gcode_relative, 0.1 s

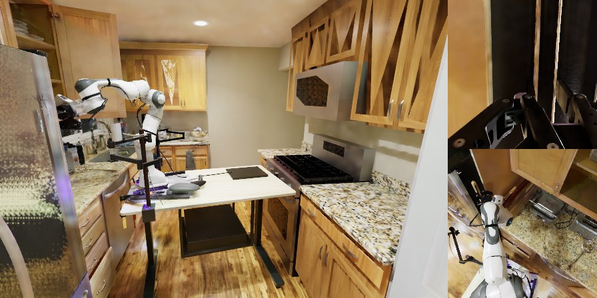R 372 473 577, 31 94 -15, -95 32 0, 27. Camera -204 1583 663, -24 -94 -24, -97 25 0

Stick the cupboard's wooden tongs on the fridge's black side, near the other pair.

G91 G1 X0.4 Y-0.1 Z-0.1 A0.0 B0.0 C0.0 S0.0
